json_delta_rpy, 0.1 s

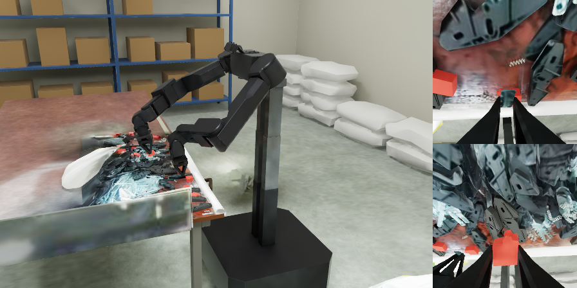R 602 -89 117, -25 8 -97, -21 -98 -3, 29. L 479 74 51, -19 -7 -98, -4 -100 8, 15. Base. Camera 861 1682 796, -31 -89 -34, -95 32 0

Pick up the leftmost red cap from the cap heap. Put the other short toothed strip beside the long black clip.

{"right": {"position": {"x": -3.0, "y": 0.7, "z": 0.8}, "rotation": {"roll": -0.5, "pitch": 0.6, "yaw": -1.9}, "grip": 0.24}, "left": {"position": {"x": 0.7, "y": 0.6, "z": -3.2}, "rotation": {"roll": -0.1, "pitch": -0.3, "yaw": -0.1}, "grip": 0.10}}
